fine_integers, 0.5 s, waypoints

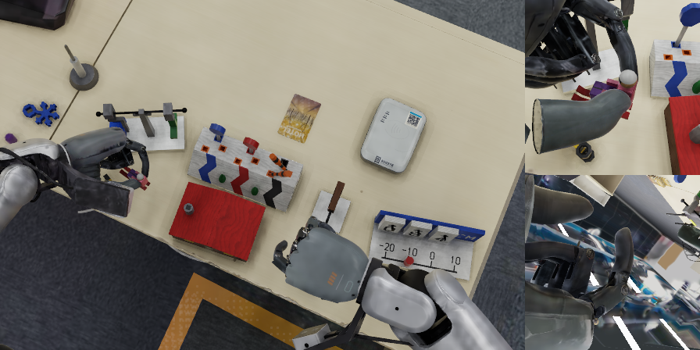R 325 33 241, 59 35 -73, -48 88 4, 24, tips -46 149 34, -12 174 84, -19 121 31, -40 123 35, -59 115 34. L 327 316 121, -9 -64 -76, -99 14 0, 13, tips 45 -121 81, 40 -143 117, 16 -111 61, -1 -116 67, -23 -112 66. Camera 140 -5 1228, 25 13 -96, 47 -88 0
32491,3280,24136,-5804,23356,2807,2392,-4611,14911,3355,-1234,17385,8424,-1925,12061,3070,-3979,12337,3530,-5894,11545,3439,32684,31606,12062,16690,-19195,6098,1265,4479,-12103,8110,3989,-14288,11662,1616,-11086,6086,-130,-11572,6728,-2256,-11242,6607

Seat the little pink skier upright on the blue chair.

32493,3283,24118,-5799,23356,2796,2588,-4565,14937,3354,-1217,17305,8420,-1925,12061,3070,-3979,12337,3525,-5894,11545,3439,33278,37459,13623,19231,-17350,6893,0,4478,-12101,8123,3994,-14361,11692,1617,-11087,6086,-130,-11572,6727,-2256,-11242,6607
